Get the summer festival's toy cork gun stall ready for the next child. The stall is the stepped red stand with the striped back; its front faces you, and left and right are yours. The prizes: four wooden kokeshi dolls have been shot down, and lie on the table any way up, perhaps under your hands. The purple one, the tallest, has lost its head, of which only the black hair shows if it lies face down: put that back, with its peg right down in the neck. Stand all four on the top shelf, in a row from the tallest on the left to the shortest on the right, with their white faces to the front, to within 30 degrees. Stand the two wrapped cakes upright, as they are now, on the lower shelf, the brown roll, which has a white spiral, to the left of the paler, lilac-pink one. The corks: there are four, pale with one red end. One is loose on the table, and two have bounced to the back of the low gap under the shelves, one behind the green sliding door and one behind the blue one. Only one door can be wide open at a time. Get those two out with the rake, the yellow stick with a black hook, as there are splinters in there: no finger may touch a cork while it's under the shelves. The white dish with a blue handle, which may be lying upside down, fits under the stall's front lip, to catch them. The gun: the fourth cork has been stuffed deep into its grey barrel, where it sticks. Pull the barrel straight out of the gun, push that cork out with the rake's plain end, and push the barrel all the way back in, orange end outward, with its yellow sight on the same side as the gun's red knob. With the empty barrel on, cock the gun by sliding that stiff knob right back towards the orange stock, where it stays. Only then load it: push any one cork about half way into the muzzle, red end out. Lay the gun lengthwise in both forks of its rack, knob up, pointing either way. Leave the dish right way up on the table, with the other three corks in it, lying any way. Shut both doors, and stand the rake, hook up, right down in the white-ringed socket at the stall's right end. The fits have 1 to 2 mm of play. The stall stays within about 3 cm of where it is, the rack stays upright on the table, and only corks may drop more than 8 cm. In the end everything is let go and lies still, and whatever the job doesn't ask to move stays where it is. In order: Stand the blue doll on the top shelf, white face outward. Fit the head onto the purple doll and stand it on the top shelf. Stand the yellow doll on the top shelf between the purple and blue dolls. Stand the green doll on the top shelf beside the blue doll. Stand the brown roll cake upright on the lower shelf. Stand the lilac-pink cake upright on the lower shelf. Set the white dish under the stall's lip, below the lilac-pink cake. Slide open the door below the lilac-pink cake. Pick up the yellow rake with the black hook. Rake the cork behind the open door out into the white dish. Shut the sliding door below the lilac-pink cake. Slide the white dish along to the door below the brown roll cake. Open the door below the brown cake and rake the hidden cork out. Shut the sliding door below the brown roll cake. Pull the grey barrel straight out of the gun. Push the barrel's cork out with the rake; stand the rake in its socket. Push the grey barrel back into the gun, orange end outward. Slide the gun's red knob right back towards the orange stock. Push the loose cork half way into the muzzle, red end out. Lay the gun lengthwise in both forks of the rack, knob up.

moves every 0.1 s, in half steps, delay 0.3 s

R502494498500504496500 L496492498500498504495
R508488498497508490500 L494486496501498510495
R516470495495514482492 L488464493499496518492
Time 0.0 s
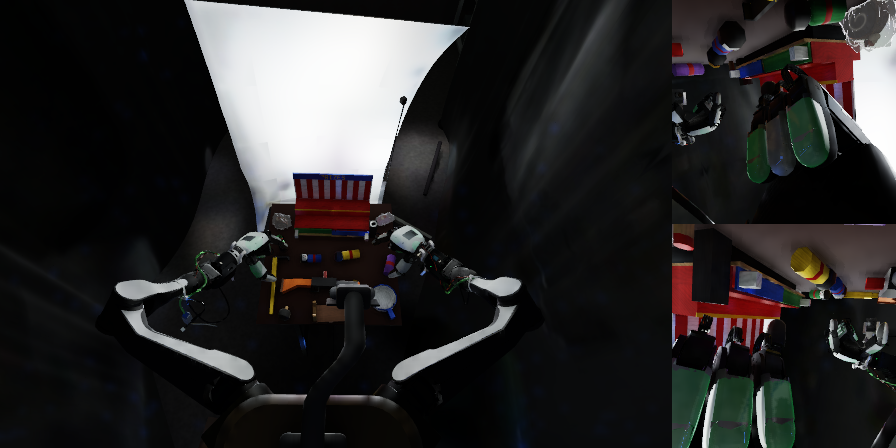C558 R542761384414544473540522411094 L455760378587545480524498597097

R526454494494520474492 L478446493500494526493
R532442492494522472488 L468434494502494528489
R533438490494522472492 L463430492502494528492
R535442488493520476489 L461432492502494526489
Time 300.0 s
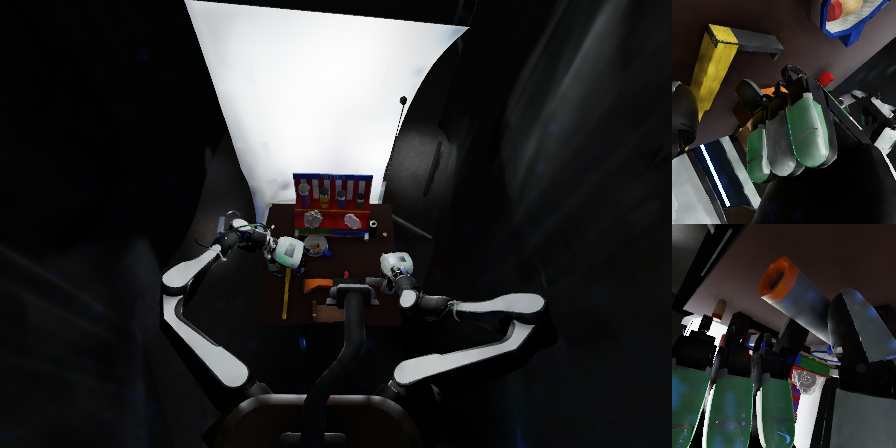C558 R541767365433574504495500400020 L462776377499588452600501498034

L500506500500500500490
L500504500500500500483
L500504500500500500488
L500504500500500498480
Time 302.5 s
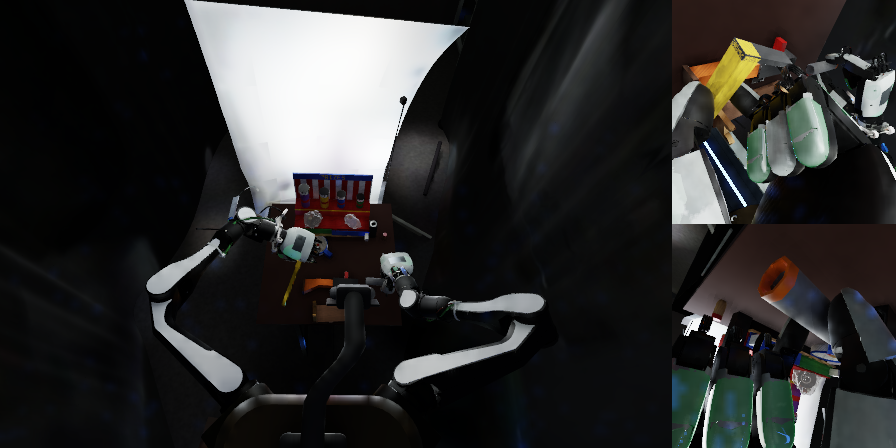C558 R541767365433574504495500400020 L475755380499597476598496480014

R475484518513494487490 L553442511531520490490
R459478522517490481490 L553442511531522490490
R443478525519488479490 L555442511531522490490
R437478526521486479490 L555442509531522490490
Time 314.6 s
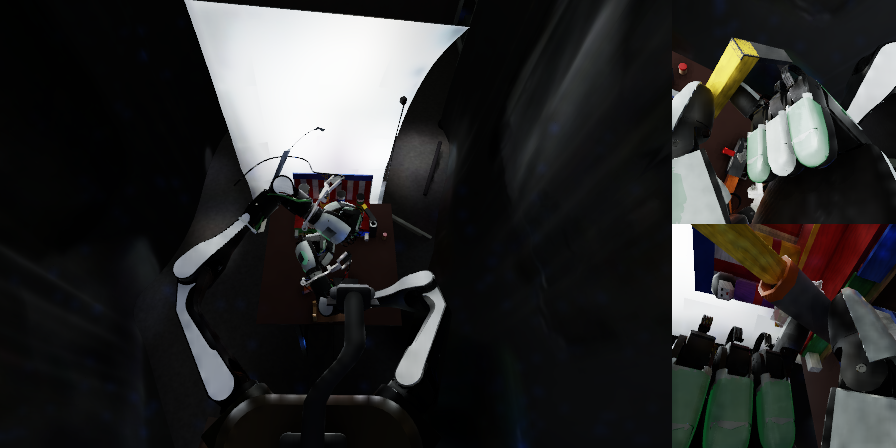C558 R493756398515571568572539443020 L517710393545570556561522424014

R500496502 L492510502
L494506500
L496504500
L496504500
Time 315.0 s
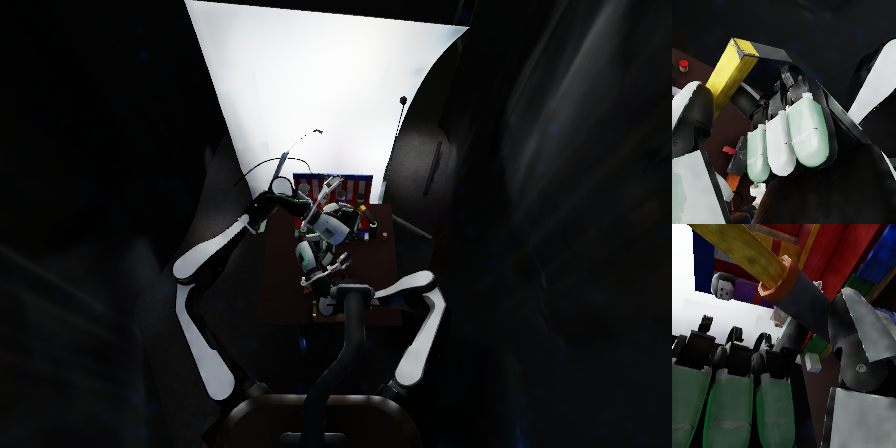C558 R493756398515571568572539443020 L516712393545570556561522424014

L498502500
L498504500
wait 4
L496506500
L494508500
L490518503
L486526503
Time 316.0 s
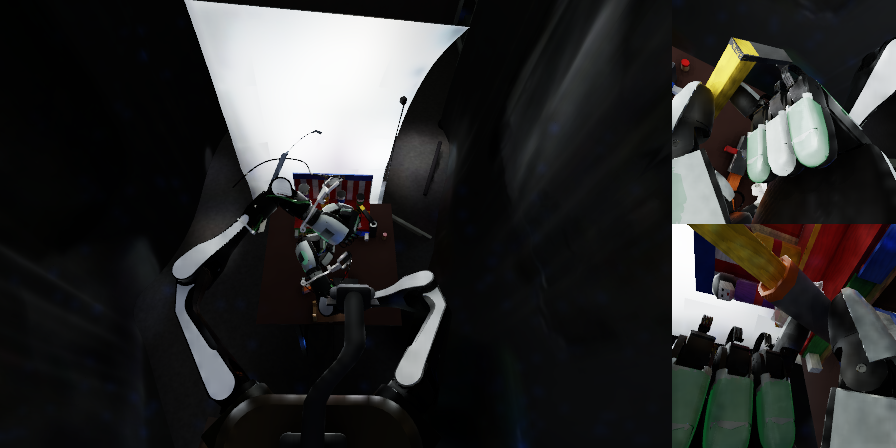C558 R493755399515571569572539443020 L515713394544570556561522424013

L482534505
R498496500 L478538505
L480536505
L482532503
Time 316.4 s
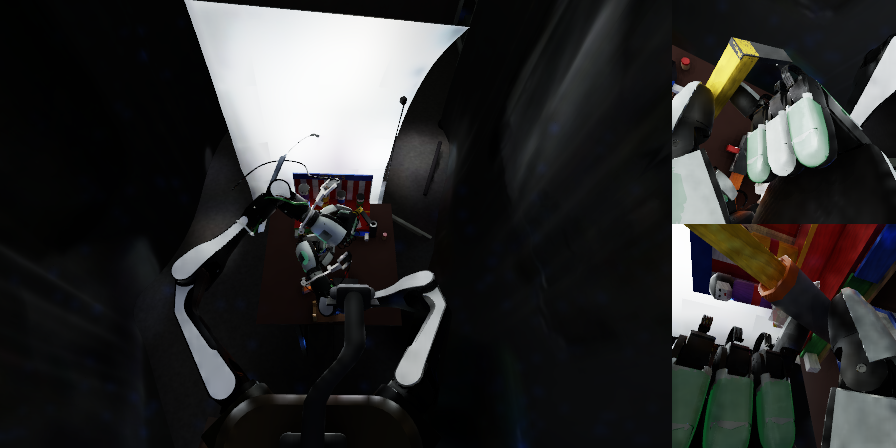C558 R494756398515572568572539442020 L514715394546569556561522424013

L484528503
R498496500 L488520503
R498494500 L490520503
R498492500 L488522503
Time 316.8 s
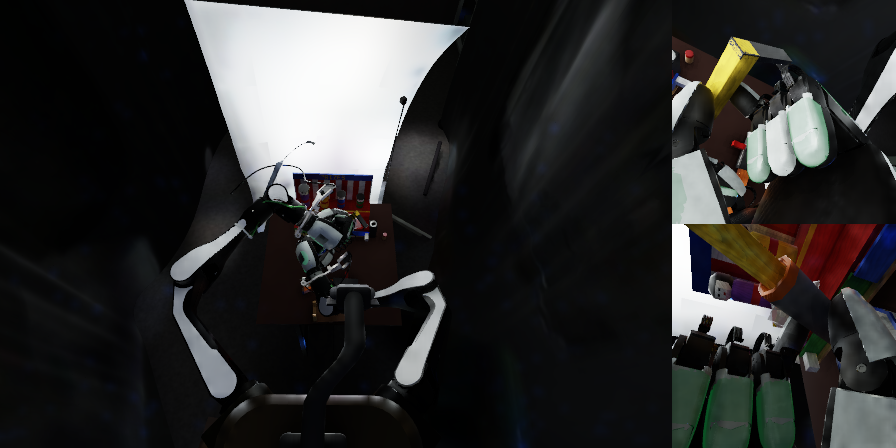C558 R493756398515572568572539443020 L512720394546568557560522423013

R498492502 L486526505
R500492502 L486528505
R498492502 L486530505
R498490502 L486524503
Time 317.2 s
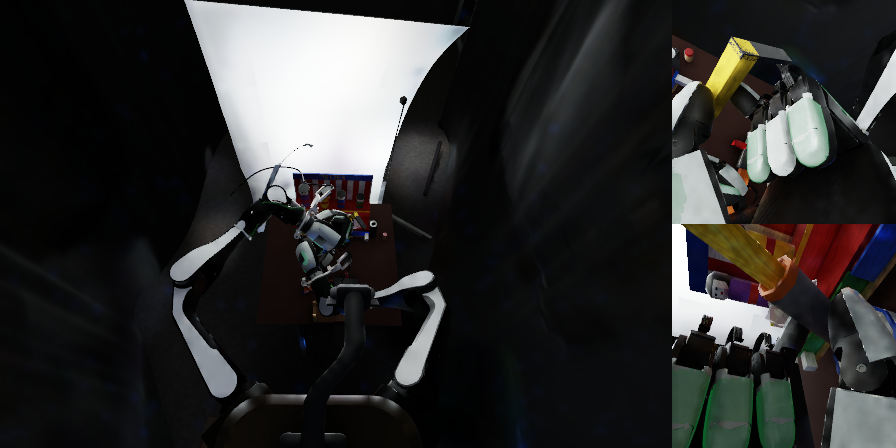C558 R494757398515572567572538442020 L511722394547568556560522423013

R500492502 L488518503
R500492502 L492514502
R500492502 L492514502
R502492502 L492514502
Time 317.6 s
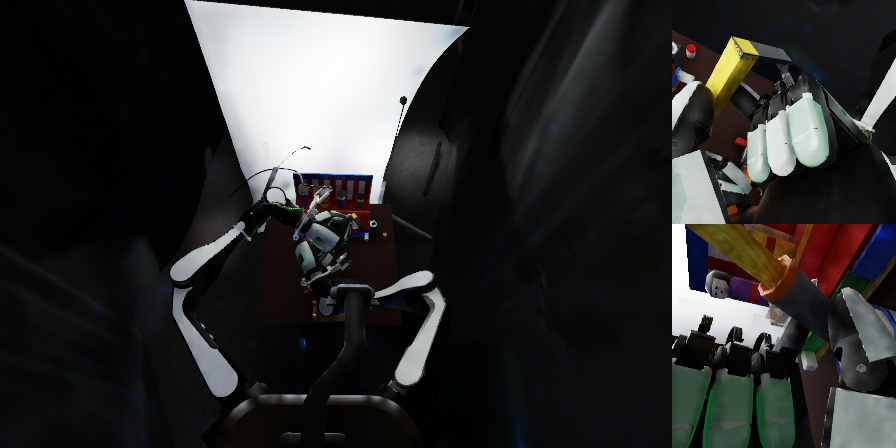C558 R493757398515572567572538442020 L510724395547568556560522423013

R502492502 L492514502
R502492502 L492514502
R502492502 L492512500
R502492504 L494510500
R504492504 L496506500
R502492502 L496504500
R502492502 L496504500
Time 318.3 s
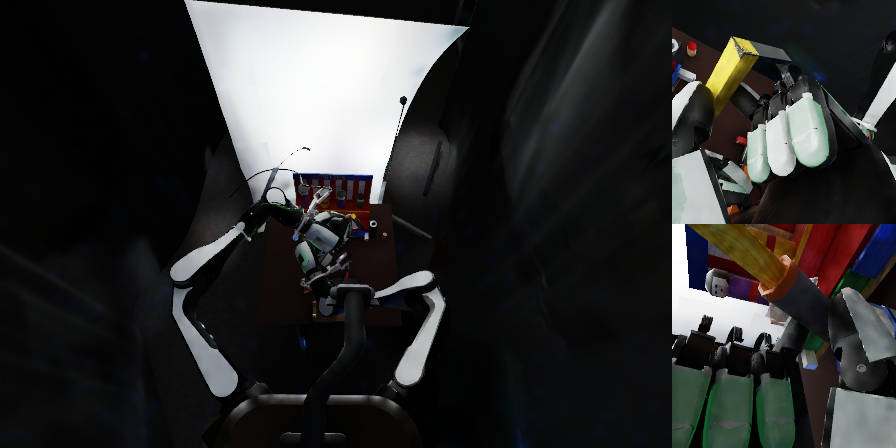C558 R493757398515572567572538443020 L510725395546569556561522423013

R504494502 L496504500
R504494504 L496504500
R504494504 L498504500
R504494504
R502494502
R504494502
R502496502
R502496502
R504496502
R504496502
R504496502
R504496502
R504496502
R504496502
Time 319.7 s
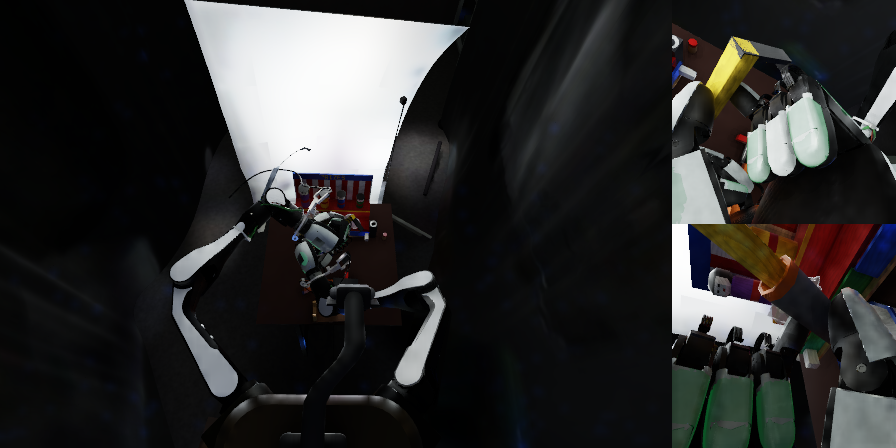C558 R493756398515572568572539443020 L509726395545569556561522424013

R504498502
R502498502
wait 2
L502496500500502500490
L502494500
L508484498502502500490
L512478495
R504502500 L522462493
R504506500 L527450490502502500490
R506504498 L537432490504504496490
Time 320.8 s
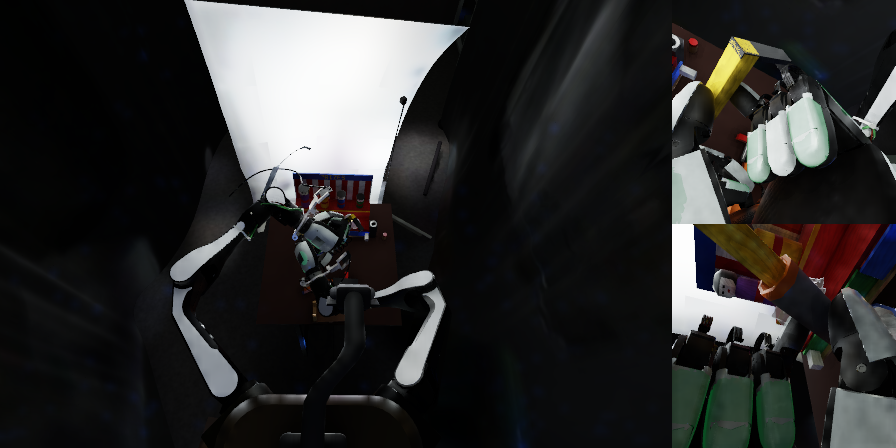C558 R493755398514571569572540444020 L509725395545570556560523424013

R506508496492500500490 L543422487504506494490
R504516494490498501490 L539432490504506492490
R502524492488498501490 L539434488503506490490
R497532490486498501490 L539434488503506490490
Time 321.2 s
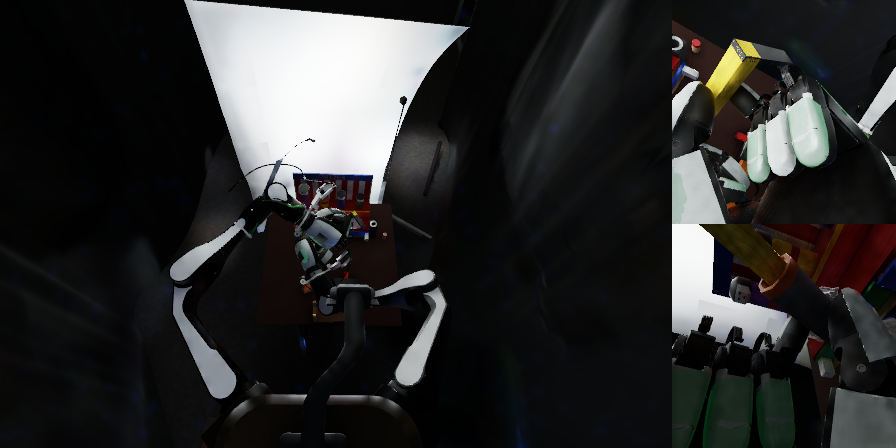C558 R493750399515567572572542445020 L510720395540572557561525425013

R495534490484496501490 L539432488503506490490
R495532490486496501490 L535438488503506490490
R493524490490496501490 L527454490506506492490
R491522490490496501490 L522466493506504494490
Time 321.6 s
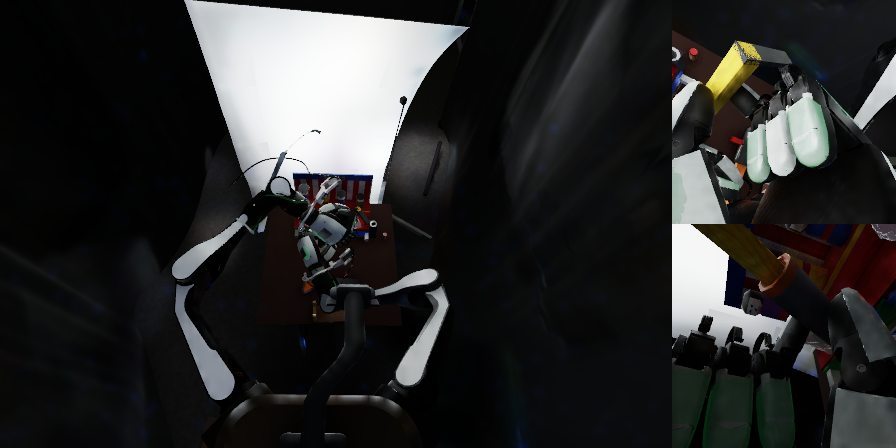C558 R496748400517566573571543444020 L513713395541572556561525425013

R491522490490496501490 L520468493504504494490
R491524490490496501490 L522464493504504494490
R492524492490496501490 L522462493504504494490
R490524493490496501490 L522462493506504494490
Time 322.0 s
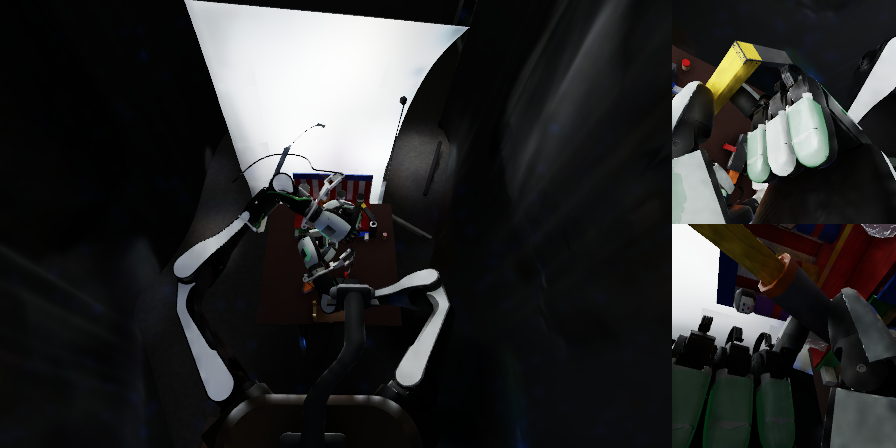C558 R496749400517568571571542443020 L516709394542571556561524424013

R492524492490496501490 L518468493506504494490
R489524491490496501490 L516474493504504496490
R489524491490496501490 L514476495504504496490
R489524491490496501490 L514476495504504494490
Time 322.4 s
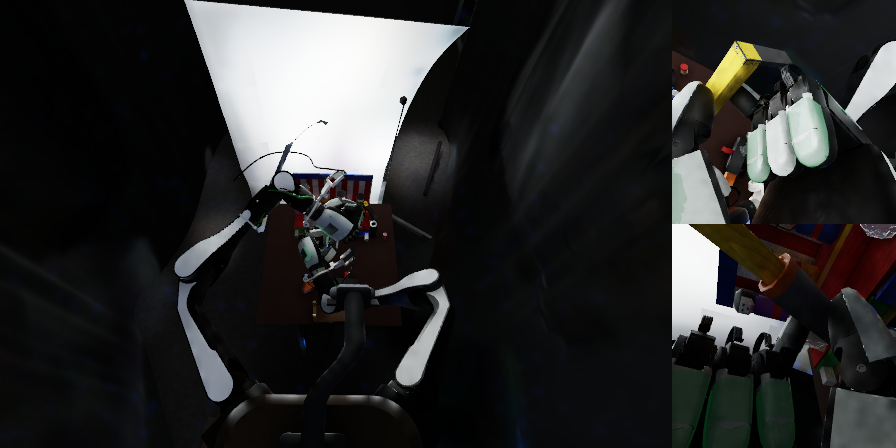C558 R496749399517568571571542443020 L517706393542571556561524424013

R489524491490494501490 L514478495504504494490
R490524493490494501490 L512480495504504494490
R492524492490496501490 L512480495504504494490
R492524492490496501490 L512480493504504496490
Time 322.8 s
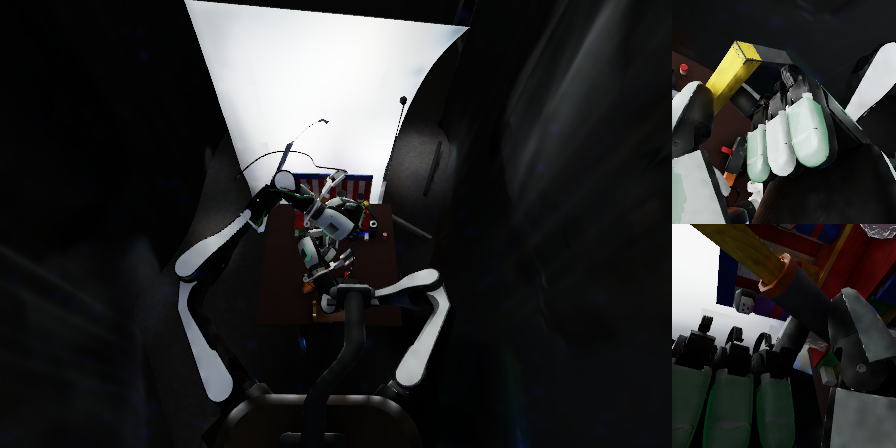C558 R496749399517568571571542443020 L518706393542571556561524424013

R490524493490496501490 L512478495504504494490
R489524491490496501490 L514480493504504494490
R489524491490496501490 L512480495504504494490
R489524491490496501490 L512480495504504496490
R490524493492496500490 L512480493504504496490
R490524493492496500490 L514480493504504494490
R492518494492498500490 L514478493504504494490
R494516494492498500490 L512480495504504494490
R494518494494498500490 L512480495504504494490
R494518494494498500490 L512480495504504496490
R494516494494496500490 L512480495504504496490
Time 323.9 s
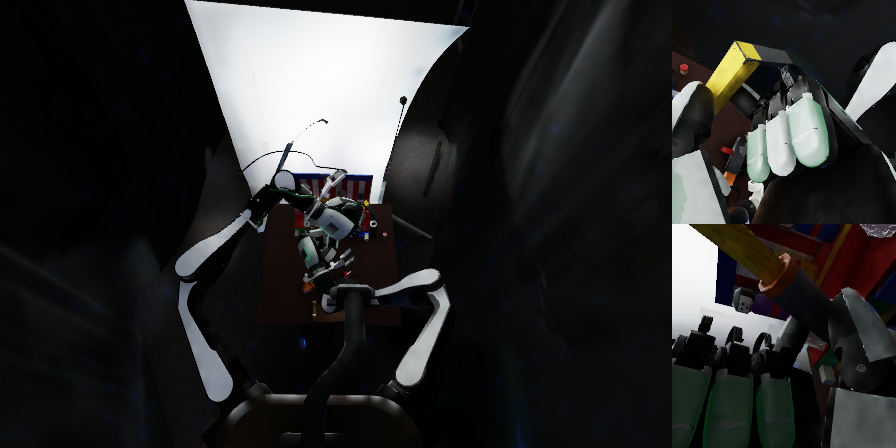C558 R496749399517569571571541443020 L518706393542572556561524424013

R494516494494496500490 L512478493504504494490
R494516494494498500490 L512478493504504494490
R494516494494498500490 L512480495504504494490
R494516494494498500490 L512480495504504494490
R494516494494498500490 L512480493504504494490
R494516494494496500490 L512480493504504494490
R494516494494496500490 L512478495504504494490
R494516494494498500490 L516470495504504494490
R492516494494498500490 L522460493504504494490
R492516494494498500490 L531440490504502494490
R494516494494496500490 L541424489506502494490
R494516494494496500490 L546450505507494484490
R494516494494498500490 L547484521505484476490
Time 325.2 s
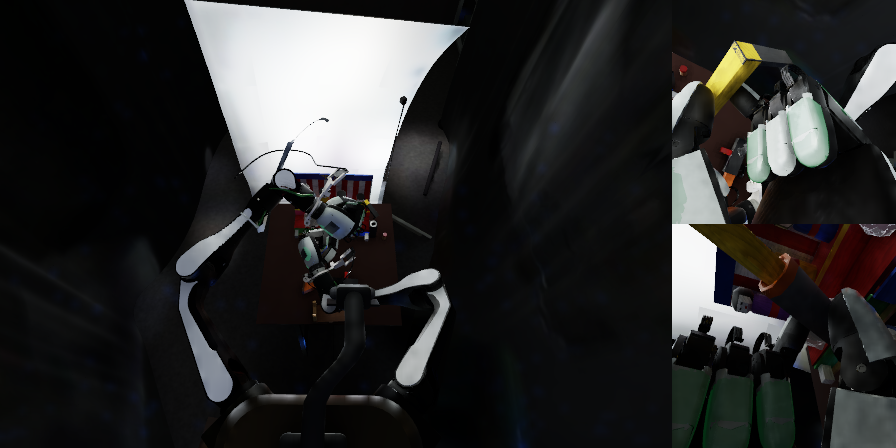C558 R496749399517569570571541443020 L518704393542572556561523424013

R492516494494498500490 L540518534502476474490
R492516494494498500490 L538530536502474472490
R497516488490498503490 L532530540500472470490
R503516482486500507490 L530532540500472472490
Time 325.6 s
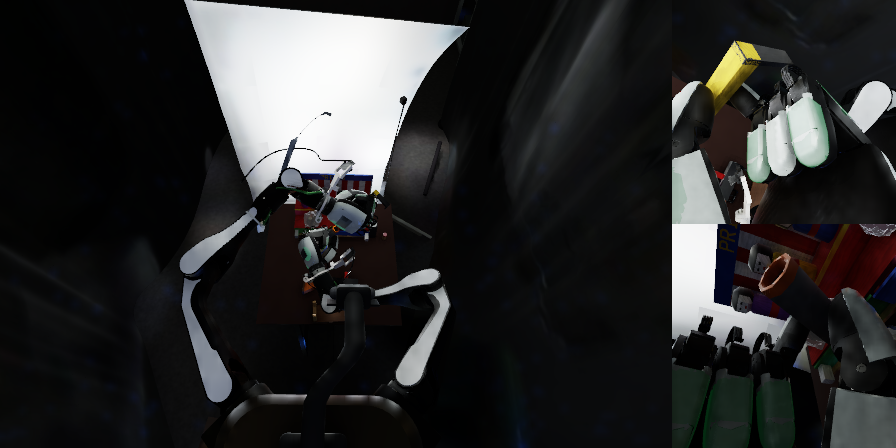C558 R496749399517569570571541443020 L526699397543567560570518431013

R514516469479504513490 L532532540500470472490
R528514458473508518490 L534534540500470472490
R535510452467510520490 L534534536498472474490
R537510448465510522490 L540534532499474476490
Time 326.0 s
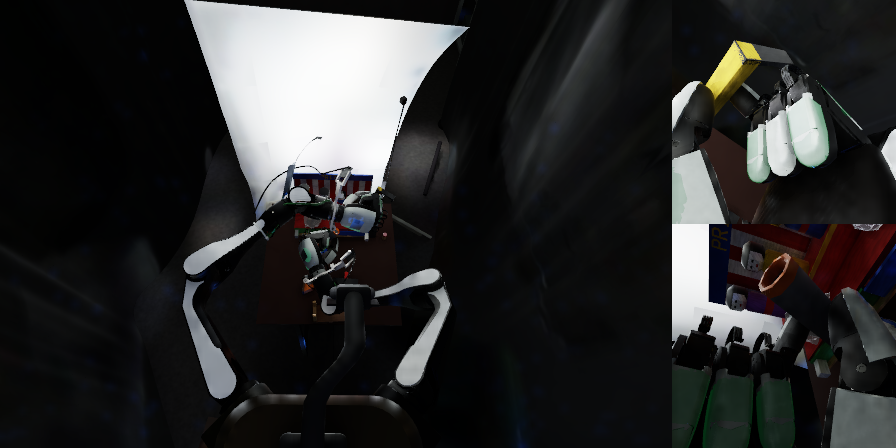C558 R497751397515573567570540440020 L530707406541559569584504446013

R539508448467510522490 L537522520499482482490
R539508448467510522490 L529514512497490488490
R541508447467510522490 L522498501502498492490
R541508447467510520490 L518486497
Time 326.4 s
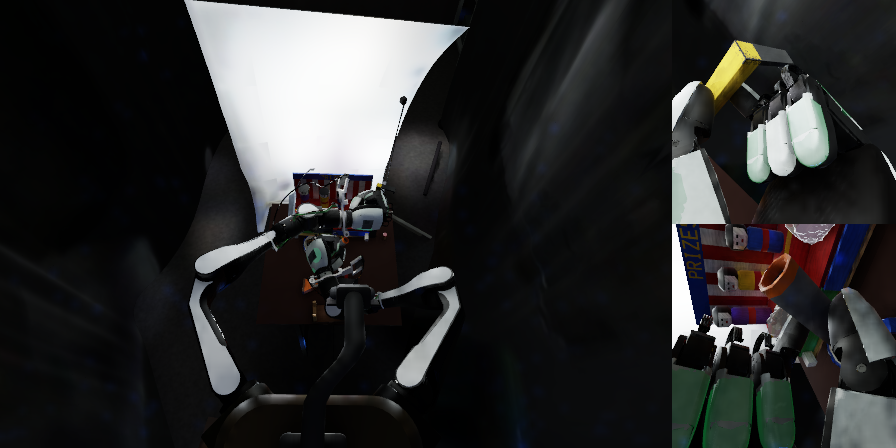C558 R503752388509586550559536428020 L534716414535553577593489465013

R543506447467512520490 L514482497
R541506447467512522490 L512480497
R541506447467510522490 L510480497
R543506447467510522490 L510480497
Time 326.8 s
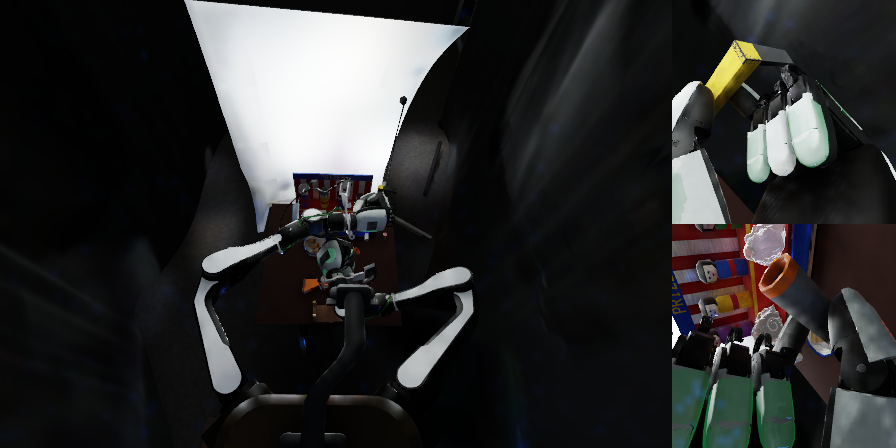C558 R511752379499595531548527417020 L536719415534553577594486468013

R543506449469512520490 L510480497
R541504455473512518490 L510480497
R530504466479508515490 L510480497
R520504471483506513490 L508484498
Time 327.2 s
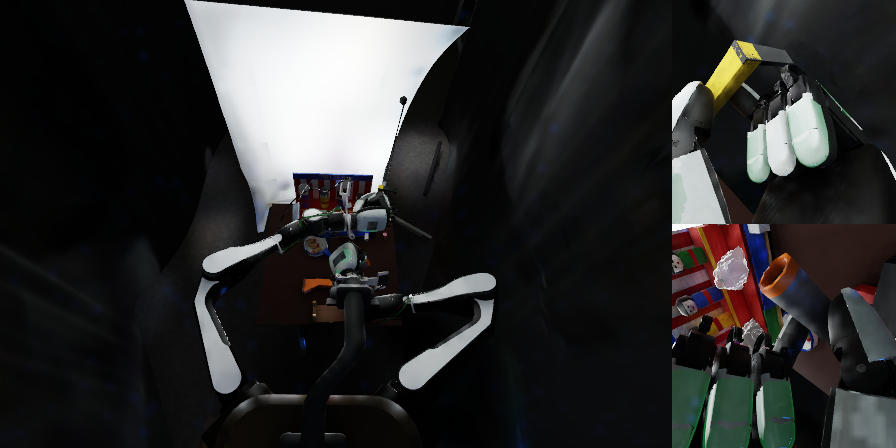C558 R518753369486598511538516409020 L536719415534553577594486468013

R516506473483504511490 L506490498
R513506475485504511490 L504496498
R509506479487504509490 L502496500
R507506480489502509490 L502496500
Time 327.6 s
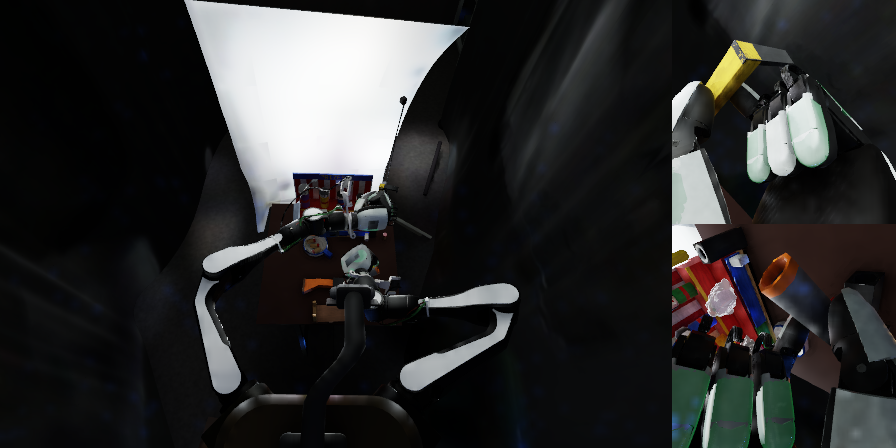C558 R524753364479598500531507405020 L536717415535552578593486467013

R501506482490500509490
R503506482490500507490 L502498498
R503506482490502507490 L502496498
R501506482490502507490 L502498500
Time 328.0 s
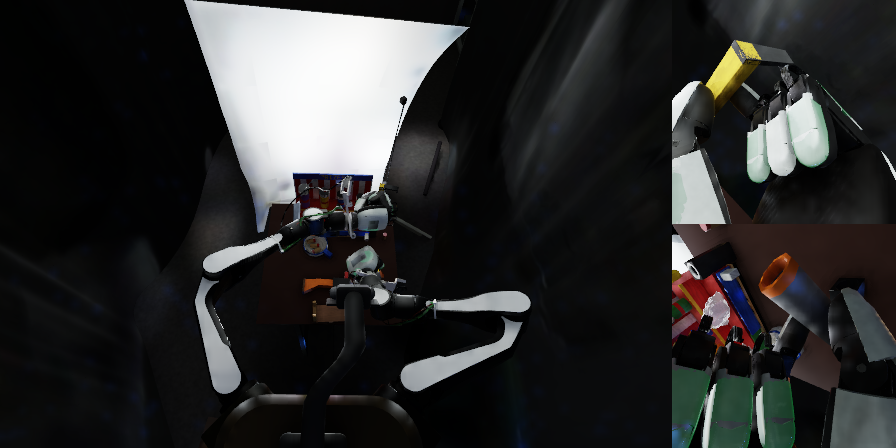C558 R527753361474597495528502404020 L537717415535552578593485467013

R497506486492500506490
R493506490494498504490
R491506490496498504490
R489506491
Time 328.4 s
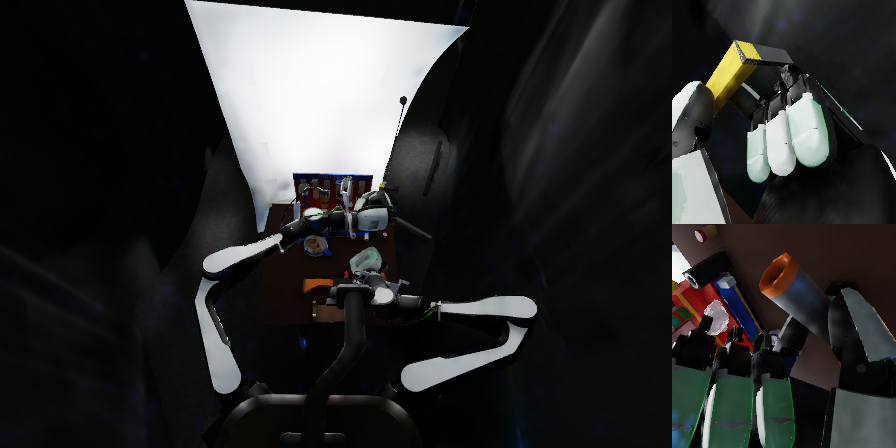C558 R529753359472596492526499403020 L537717415535552578593485467013

R491508490
R491508490494498502490
R491506490496498502490
R489508491496498504490
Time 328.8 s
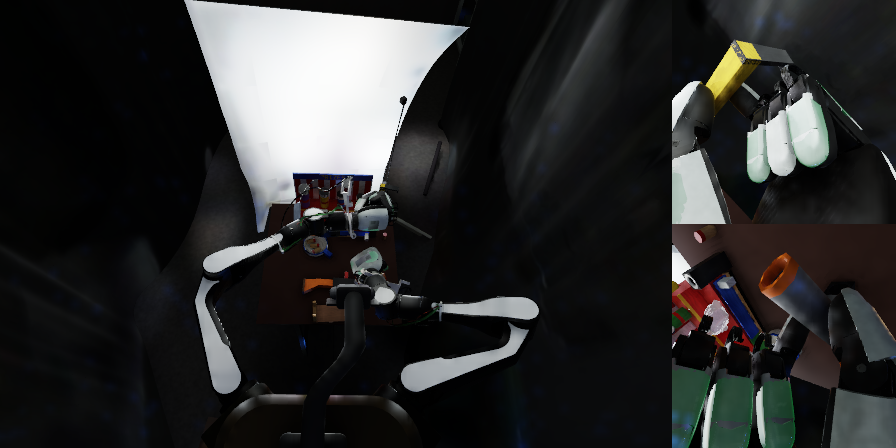C558 R529753359471595492526500403020 L537717415536552578593485467013

R490508493496498504490
R489508491494498502490
R489508491494498502490
R489508491496498504490
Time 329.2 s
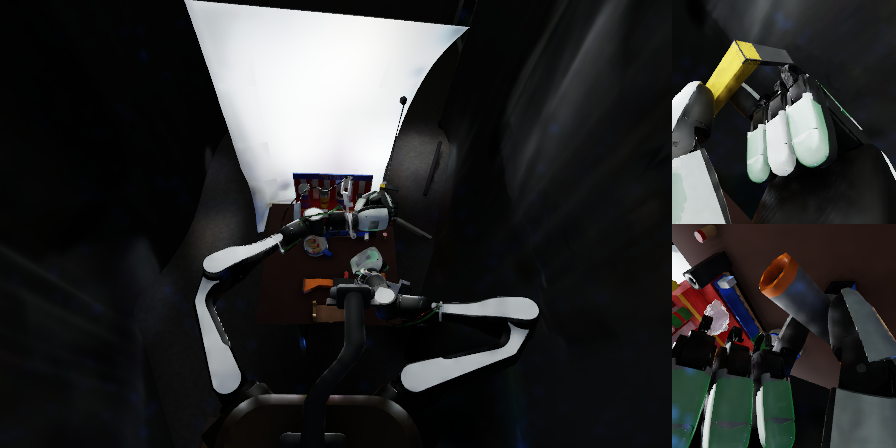C558 R529752359471595492526500403020 L537717415536552578593485467013

R491506490496496504490
R491506490496496502490
R491508490494498502490
R491508490494498502490
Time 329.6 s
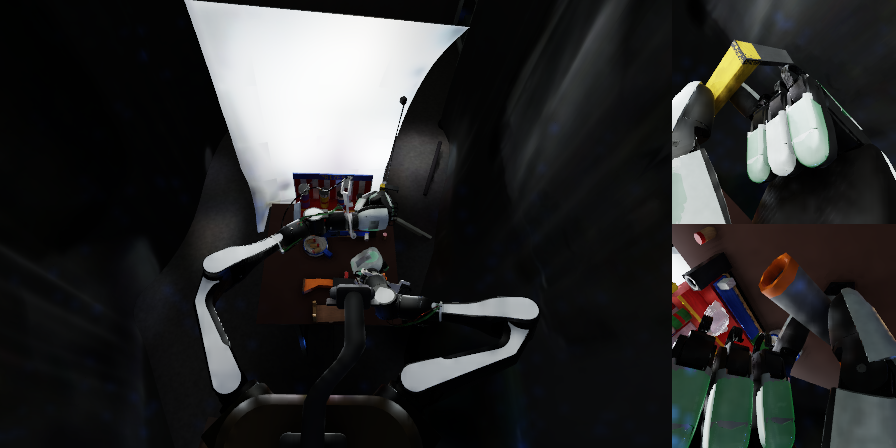C558 R529753359471595492525500403020 L537717415536552578593485467013

R489508491496498504490
R490506493
R492506492
R489508491494498502490
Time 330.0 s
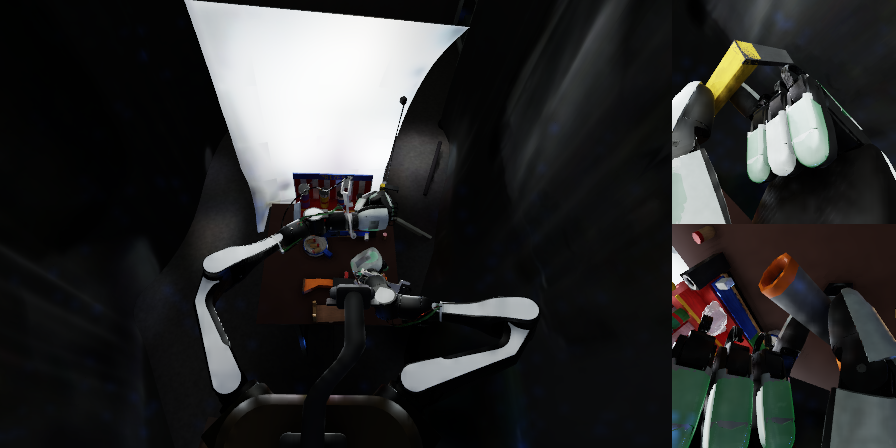C558 R529753359471595491526499404020 L537717415536552578593485467013

R491508490494498502490
R489508491496498504490
R489506491496498504490
R491508490496498502490
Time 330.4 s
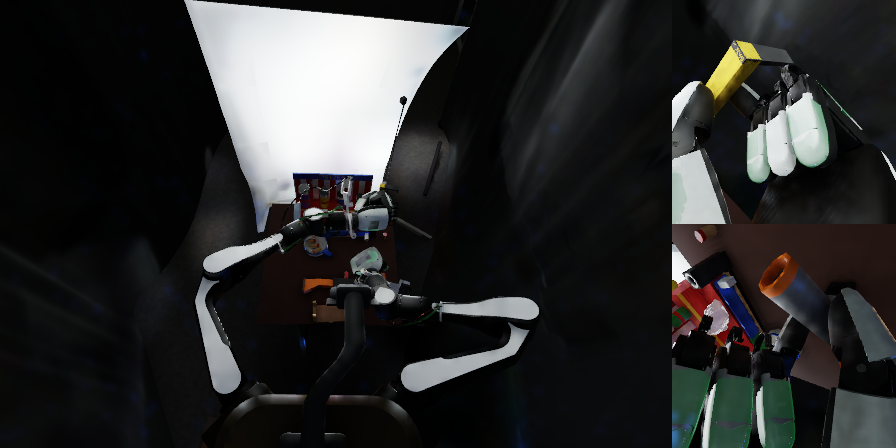C558 R529753359472596492526499404020 L537717415536552578593485467013

R491508490494498502490
R489508491494498504490
R489508491496498504490
R490506493
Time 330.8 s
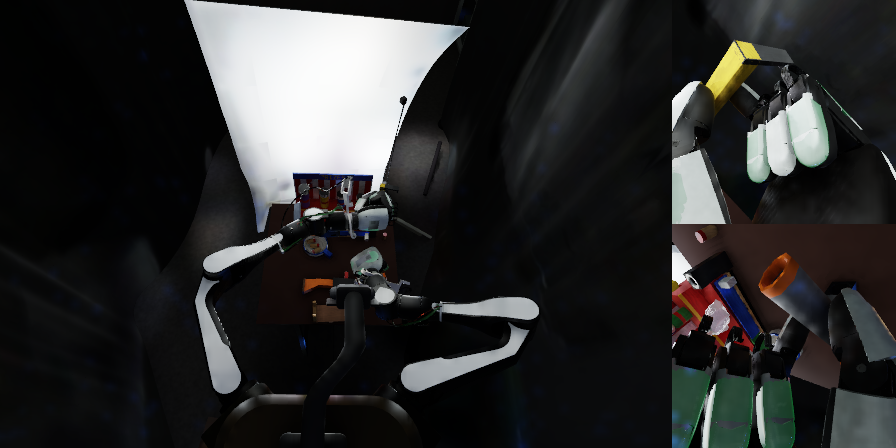C558 R529752360471595492526500403020 L537717415536552578593485467013

R492506492496496502490
R489508491494498504490
R489508491494498504490
R489508491496498502490
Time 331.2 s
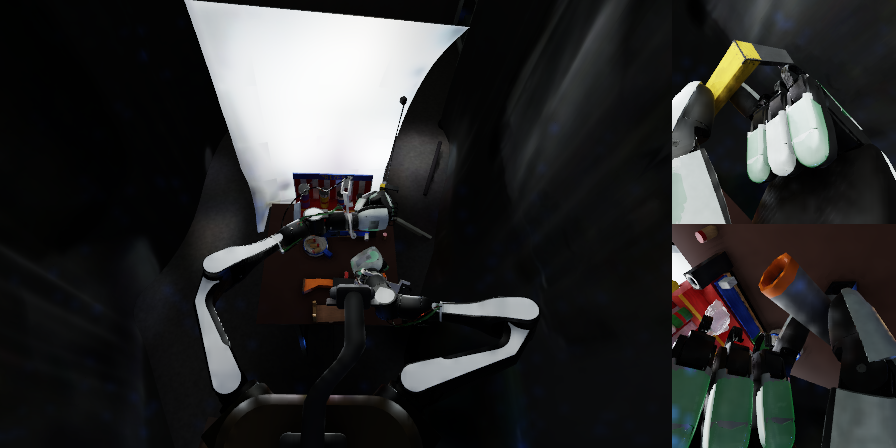C558 R529752360471595492526500403020 L537717415536552578593485467013

R491508490
R491508490496498502490
R489508491494498504490
R489508491494498504490
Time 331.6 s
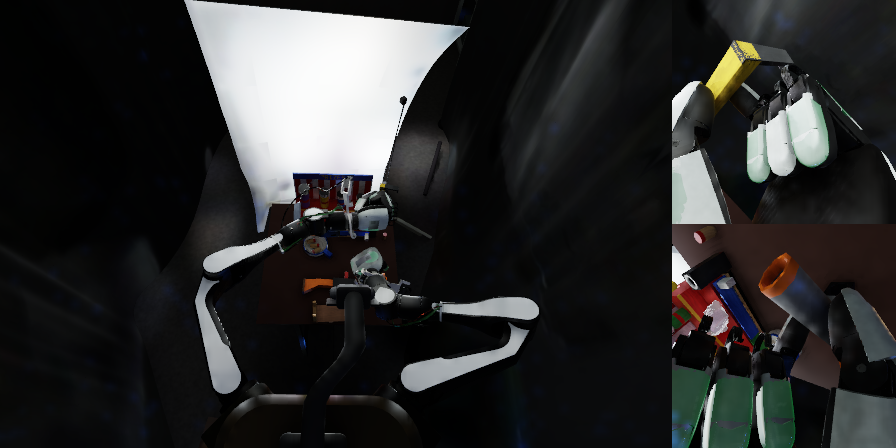C558 R529753359471595492526500403020 L537717415536552578593485467013

R489506491496498504490 L498502500
R491506490496496502490 L496504502
R491508490496496502490 L494512504
R489508491494498504490 L492516504
R489508491494498504490 L492518504
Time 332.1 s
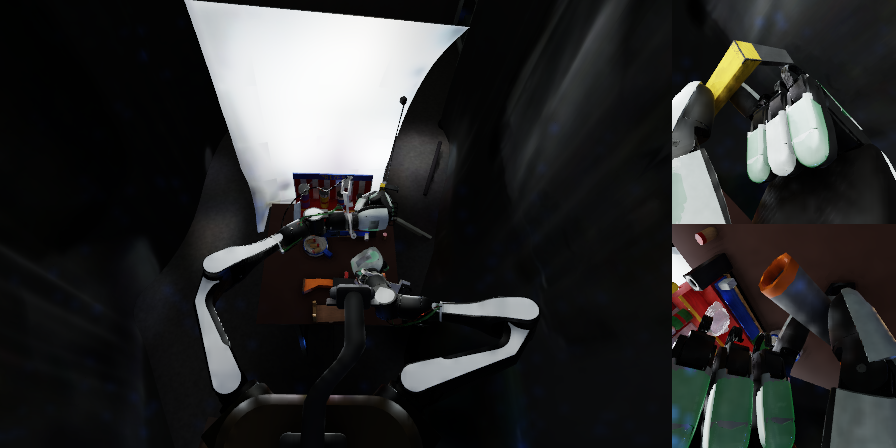C558 R529753359471595492525500403020 L537717415536552578593485467013

R489508491496498504490 L492518504498500502490
R489508491 L492518504
R490506493 L490516507
R491508490494498502490 L492514504
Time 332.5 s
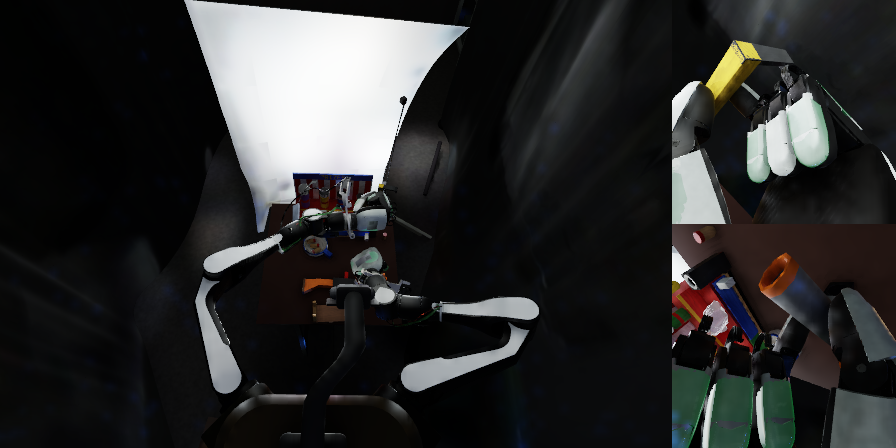C558 R529753359471595492526500403020 L536718415536551578593485467013

R491508490494498502490 L496508502
R489508491494498504490 L498504500
R489506491496498504490
R489506491
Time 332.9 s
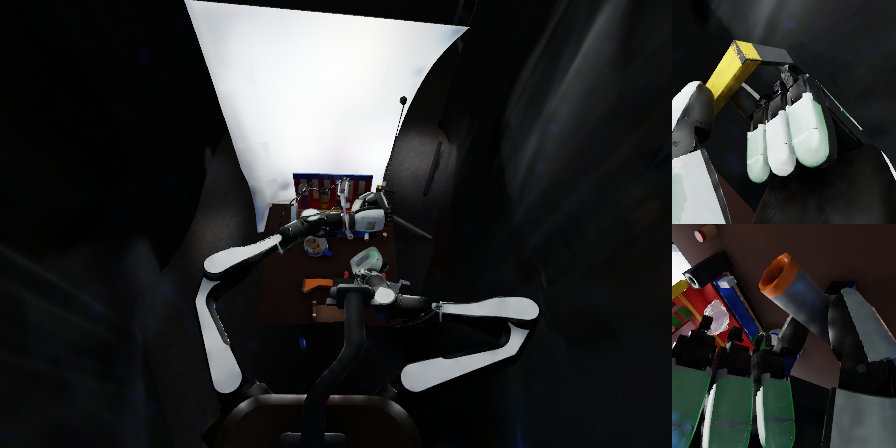C558 R529753359471595492526500403020 L535720416535552578593486467013

R489506491 L500504500
R491508490496496502490 L498504500
R491508490494496502490
R489508491494498502490
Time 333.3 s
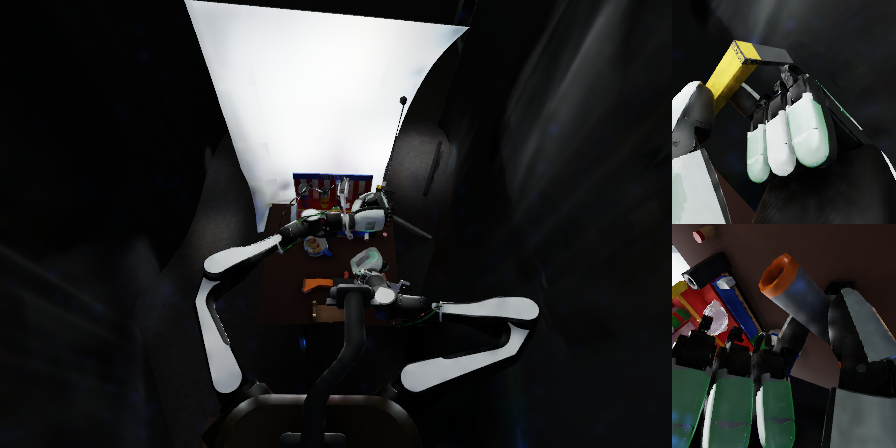C558 R529753359471595492526500403020 L535720416535552578593486467013

R489508491496498504490
R490506493
R492506492
R491508490494498502490
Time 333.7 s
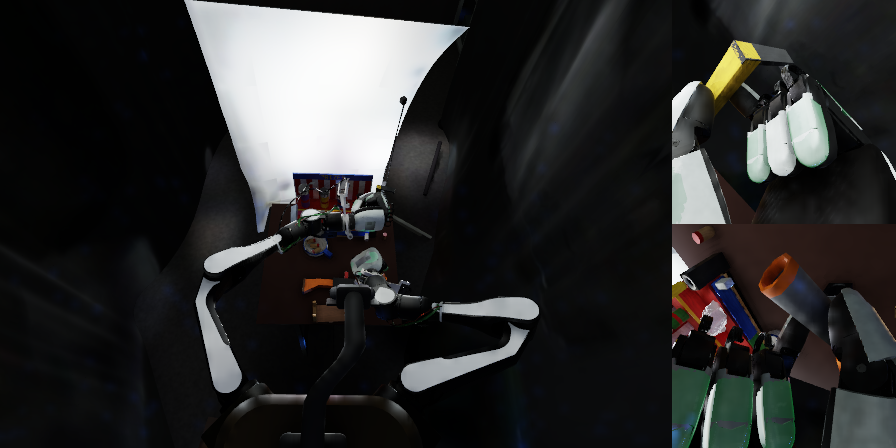C558 R529753359471595491526499403020 L535720416535552578593486467013

R491508490494498502490
R489508491494498504490
R489508491
R489506491
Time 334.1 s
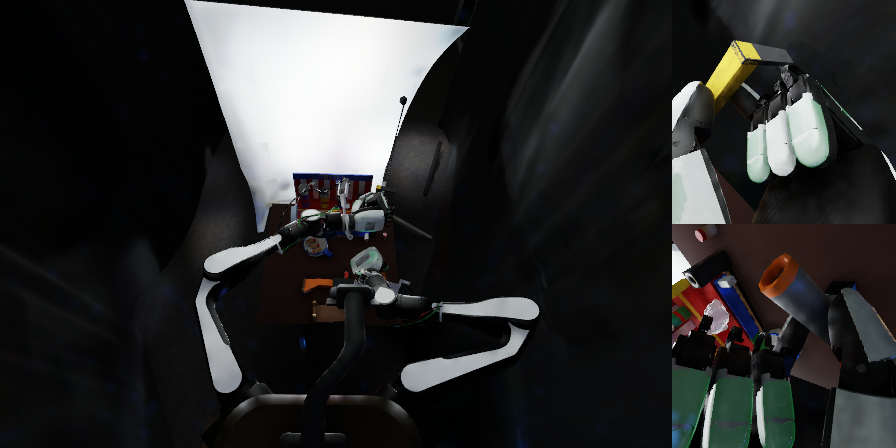C558 R529753359472596492527500404020 L535721416535552578593486467013

R489506491
R490506493
R492508492
R491508490
R489508491
R492506492
R489506491
R489508491
R491508490
R491508490 L500504502
R489506491 L498508502
R489506491 L496514502
R489508491 L500516500
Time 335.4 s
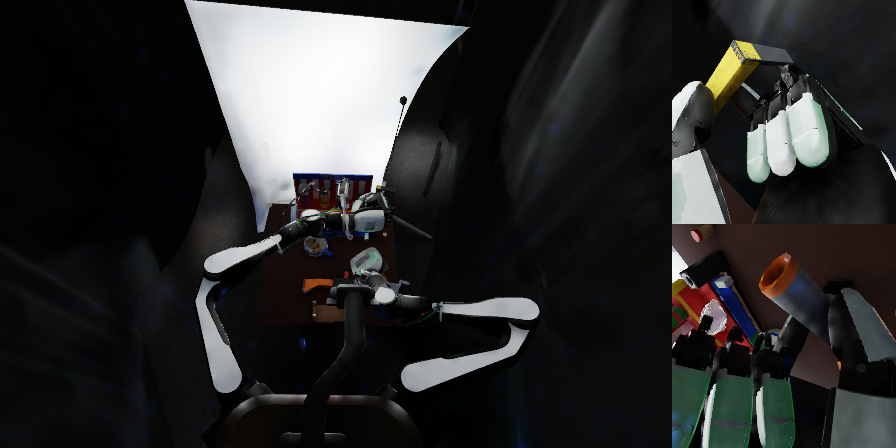C558 R529753359471595491527499404020 L535721416536552578593486467013

R492508492 L502516500
R491508490 L502516500
R491508490 L502516500
R491506490 L502514500
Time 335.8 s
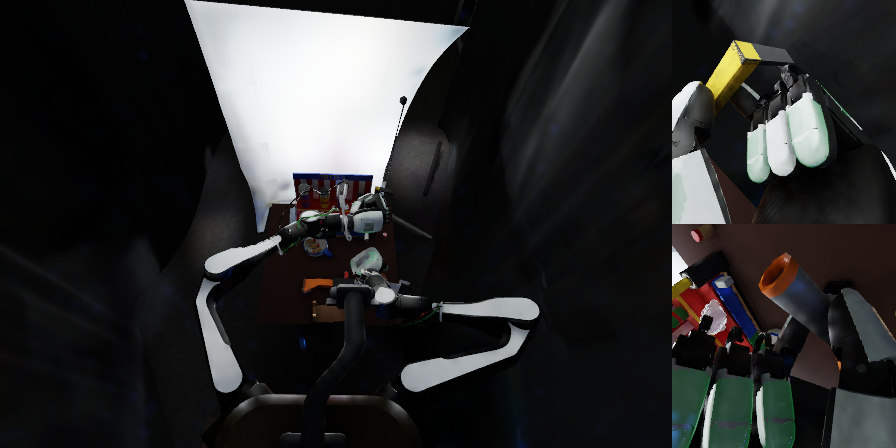C558 R529753359471595491527499404020 L534723417535552578593486467013

R492506492 L502510498
R490508493 L502508498
R491508490 L502504500
R491508490
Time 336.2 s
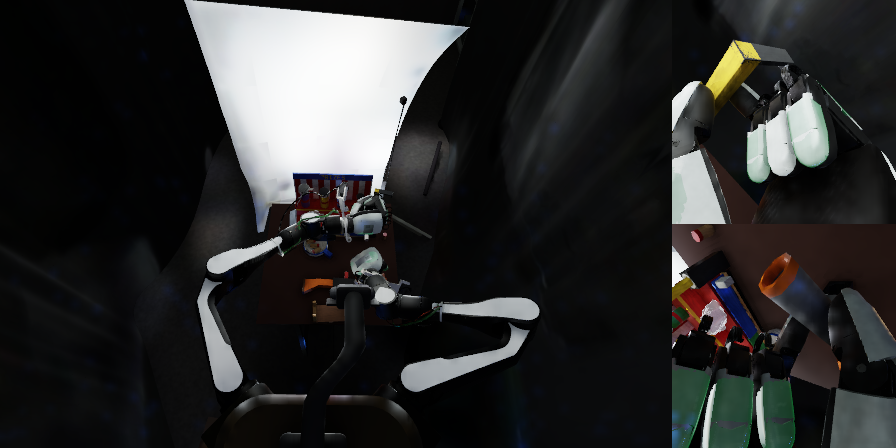C558 R529753359471595491527499404020 L534726417535552578593486467013

R491506490
R489506491
R489508491
R489508491
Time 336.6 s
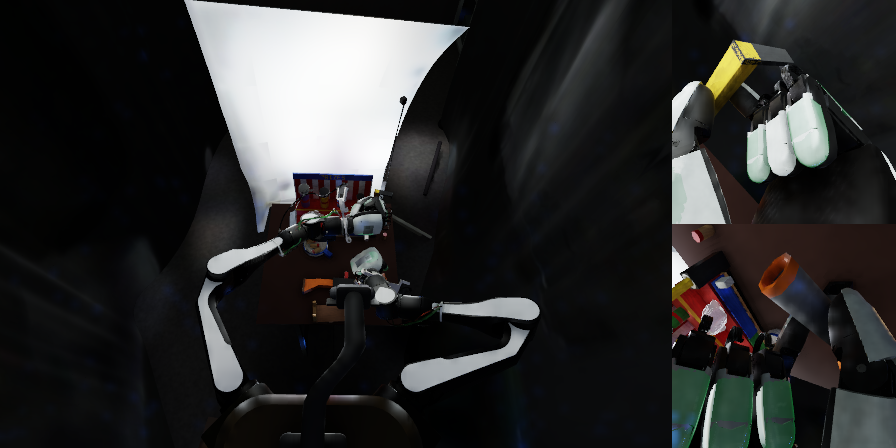C558 R529753359471595491527499404020 L534726417535552578593486467013

R491508490
R490508493
R492508492
R489506491
R491506490
R489508491
R489508491
R489508491
R491508490
R491508490
R494504494
R494504494
R494504494
R494504494
R494504494
R494506494
R494506494
R494504494
R496504494
R496504494 L500504500
R494504494 L500508500
R494504494 L500516500
R494506494 L500524498
R494506494 L500534498
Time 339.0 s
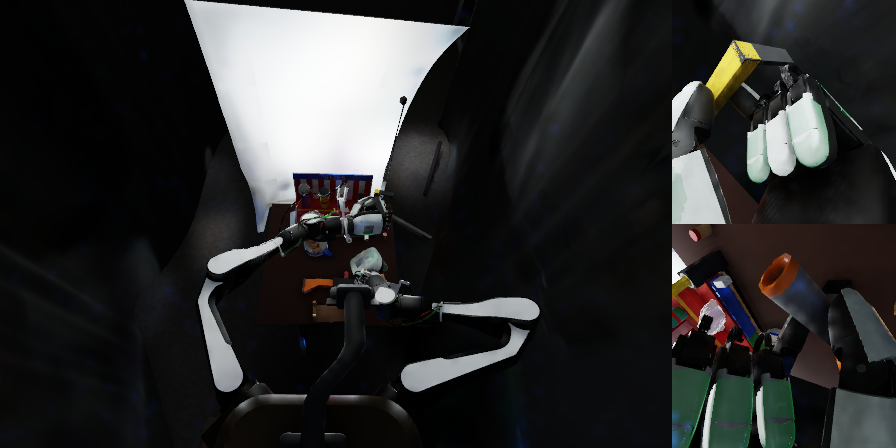C558 R529753359471595491527499404020 L534726417535552578593486467013

R494504494 L502536500
R494504494 L502526500
R496504494 L502514500498500500504
R496504494 L500508498
